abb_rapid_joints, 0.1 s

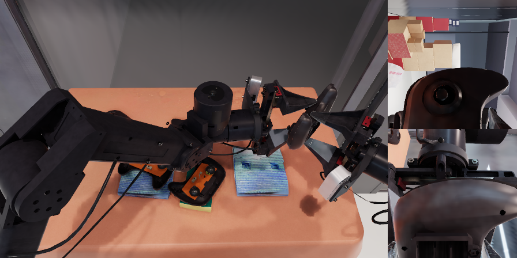R joints -14 83 15 74 -68 -86, 307 -220 210, 60 80 0, 1 0 100, 67. L joints -48 126 78 48 33 -88, 331 -204 208, 15 -99 -2, 1 -2 100, 82. Camera -38 -1 649, 62 0 -79, 0 -100 0
T_ROB_R: MoveAbsJ [-14.3,83.3,15.4,74.4,-68.5,-85.5], vmax, fine, tool0;
T_ROB_R: g_MoveTo 67.0;
T_ROB_L: MoveAbsJ [-47.8,125.6,77.8,47.9,33.0,-88.3], vmax, fine, tool0;
T_ROB_L: g_MoveTo 81.6;

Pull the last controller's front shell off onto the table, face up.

T_ROB_R: g_MoveTo 25.8;
T_ROB_L: MoveAbsJ [-47.8,125.6,77.8,47.8,32.9,-88.3], vmax, fine, tool0;
T_ROB_L: g_MoveTo 77.7;
